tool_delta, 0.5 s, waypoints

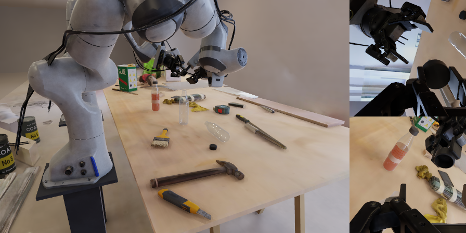R 89 167 1087, -48 33 81, 61 -55 58, 66. L 48 161 1177, 50 29 -81, -30 94 15, 33. Camera 450, 0 34 94, 100 0 0

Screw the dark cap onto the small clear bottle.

R449467474509500377517 L508490499439474447468
